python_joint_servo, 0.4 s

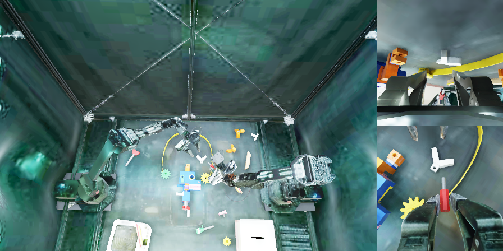R joints -2 -3 48 -64 35 105, 107 -129 78, 52 38 -76, 59 -81 0, 11. L joints 39 42 -15 -56 71 107, 198 -39 50, -60 -51 -62, 68 -73 -5, 38. Camera -226 20 1231, 44 -2 -90, 1 -100 2
right.servo_j([-0.032, -0.048, 0.833, -1.116, 0.603, 1.835])
right.gripper.move(0.011)
left.servo_j([0.680, 0.738, -0.254, -0.977, 1.235, 1.866])
left.gripper.move(0.038)

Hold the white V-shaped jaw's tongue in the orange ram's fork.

right.gripper.move(0.000)
left.servo_j([0.685, 0.709, -0.248, -0.989, 1.228, 1.883])
left.gripper.move(0.039)
